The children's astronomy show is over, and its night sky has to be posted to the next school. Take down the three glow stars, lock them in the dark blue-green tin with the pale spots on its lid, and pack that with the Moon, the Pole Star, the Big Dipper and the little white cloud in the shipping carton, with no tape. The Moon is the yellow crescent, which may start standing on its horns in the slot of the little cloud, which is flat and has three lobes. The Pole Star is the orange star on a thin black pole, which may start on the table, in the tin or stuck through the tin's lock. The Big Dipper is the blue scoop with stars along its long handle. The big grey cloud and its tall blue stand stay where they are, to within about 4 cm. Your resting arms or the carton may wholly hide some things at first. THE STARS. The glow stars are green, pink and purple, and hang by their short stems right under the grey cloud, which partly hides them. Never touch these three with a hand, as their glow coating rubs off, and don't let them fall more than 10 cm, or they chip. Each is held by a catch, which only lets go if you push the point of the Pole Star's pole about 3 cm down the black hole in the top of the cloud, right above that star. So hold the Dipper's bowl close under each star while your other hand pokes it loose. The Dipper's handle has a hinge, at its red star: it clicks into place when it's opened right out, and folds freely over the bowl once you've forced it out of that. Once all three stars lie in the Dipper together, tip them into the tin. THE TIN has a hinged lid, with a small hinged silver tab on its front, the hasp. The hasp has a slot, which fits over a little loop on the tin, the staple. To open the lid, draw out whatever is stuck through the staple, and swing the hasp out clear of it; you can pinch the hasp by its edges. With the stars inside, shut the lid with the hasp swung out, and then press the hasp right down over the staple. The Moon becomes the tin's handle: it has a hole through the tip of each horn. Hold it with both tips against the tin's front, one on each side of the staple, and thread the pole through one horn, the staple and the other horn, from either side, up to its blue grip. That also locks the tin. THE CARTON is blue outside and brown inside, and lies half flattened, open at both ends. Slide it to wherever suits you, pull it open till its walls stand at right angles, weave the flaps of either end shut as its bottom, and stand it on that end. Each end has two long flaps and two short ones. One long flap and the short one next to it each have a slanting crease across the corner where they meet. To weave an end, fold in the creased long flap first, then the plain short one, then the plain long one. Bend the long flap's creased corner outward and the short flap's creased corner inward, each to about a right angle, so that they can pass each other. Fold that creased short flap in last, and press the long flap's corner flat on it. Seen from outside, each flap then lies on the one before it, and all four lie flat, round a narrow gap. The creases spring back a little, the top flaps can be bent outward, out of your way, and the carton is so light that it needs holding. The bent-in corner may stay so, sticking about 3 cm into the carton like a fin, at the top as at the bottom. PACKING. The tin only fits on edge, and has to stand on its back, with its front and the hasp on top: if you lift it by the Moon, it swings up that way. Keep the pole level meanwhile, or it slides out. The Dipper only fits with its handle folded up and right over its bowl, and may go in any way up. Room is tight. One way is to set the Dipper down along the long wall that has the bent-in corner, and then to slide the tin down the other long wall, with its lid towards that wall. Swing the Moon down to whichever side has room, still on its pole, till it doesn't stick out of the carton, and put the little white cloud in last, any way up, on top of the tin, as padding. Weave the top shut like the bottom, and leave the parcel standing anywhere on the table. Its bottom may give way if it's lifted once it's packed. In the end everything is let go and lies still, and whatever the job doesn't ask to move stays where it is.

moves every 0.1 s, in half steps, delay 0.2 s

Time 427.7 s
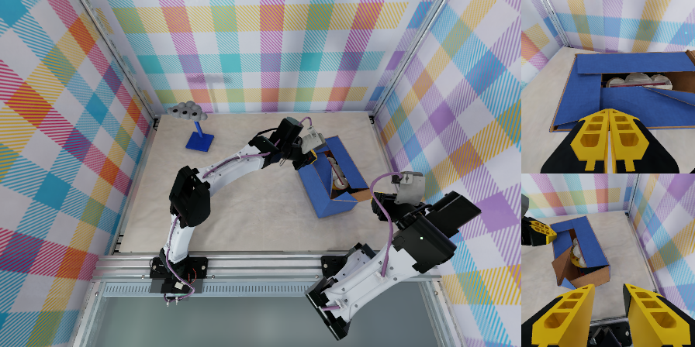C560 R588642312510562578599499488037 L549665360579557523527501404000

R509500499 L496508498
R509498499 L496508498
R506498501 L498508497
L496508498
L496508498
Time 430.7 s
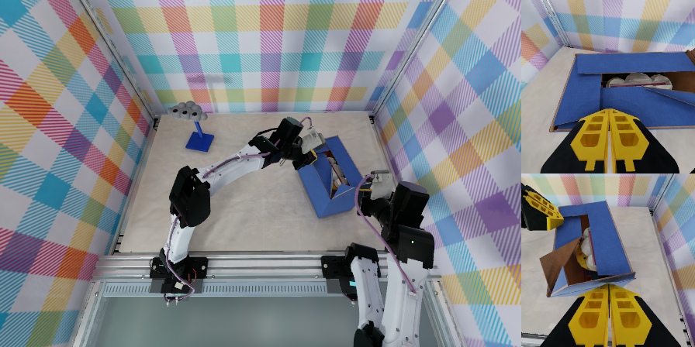C560 R580659324493562578600501508000 L549665360579557523527501404000

R485472549508482497500 L498508497
R484478544507482496500 L498508497
R483482543504482495500 L496508498
R487490538501484494500 L497508499
R491496533498486497500 L497508499
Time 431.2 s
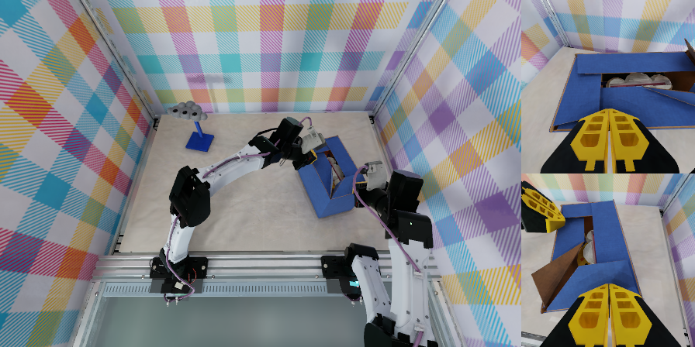C560 R578661331487565575599501517000 L549665360579557523527501404000

R496492522501490497500 L496508498
R495496518498490497500 L496508498
R494498513498490497500 L496508498
R494502513498490497500 L496508498
R495500511499492498500 L496508498
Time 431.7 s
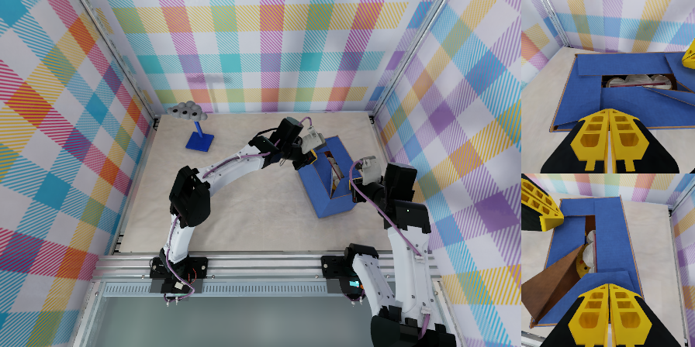C560 R577664335485568571598500521000 L549665360579557523527501404000

R493502507497492499500 L496508498
R493508504493494500500 L498508497
R492514506490492499500 L496508498
R493520504490494499500 L496508498
R494516499490494499500 L497508499
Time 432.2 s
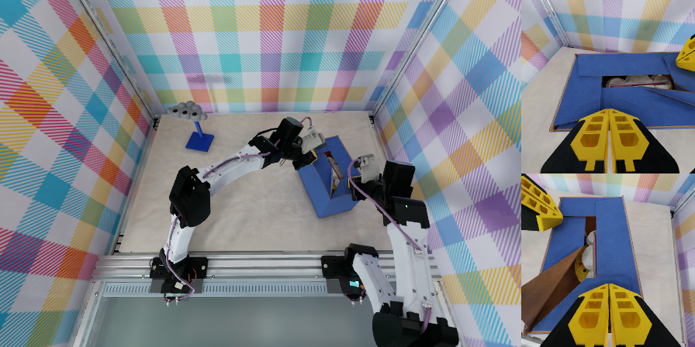C560 R577664337484569571597498523000 L549665360579557523527501404000

R494516494488496501500 L498508497
R496516493488496501500 L496508498
R496516493489496502500 L496508498
R497516492488498501500 L496508498
R497516492488498501500 L498508497
R496514491489498502500 L496508498
R498514489491498501500 L496508498
